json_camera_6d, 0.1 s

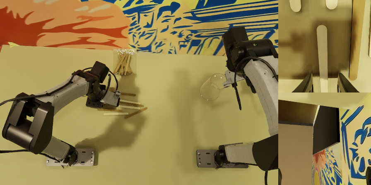R 426 -71 675, 80 8 60, -16 -93 33, 98. L -178 41 904, 2 33 94, -15 93 -33, 31. Camera 880, -3 -32 -95
{"right": {"position": [0.426, -0.071, 0.675], "rotation": [-0.585, 0.357, 0.728, -0.159, -0.931, 0.329], "gripper": 0.098}, "left": {"position": [-0.178, 0.041, 0.904], "rotation": [0.989, 0.133, -0.068, -0.148, 0.933, -0.327], "gripper": 0.031}}

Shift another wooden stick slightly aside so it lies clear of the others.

{"right": {"position": [0.426, -0.071, 0.675], "rotation": [-0.585, 0.357, 0.728, -0.159, -0.931, 0.329], "gripper": 0.098}, "left": {"position": [-0.167, 0.017, 0.874], "rotation": [0.989, 0.123, -0.077, -0.140, 0.945, -0.296], "gripper": 0.031}}
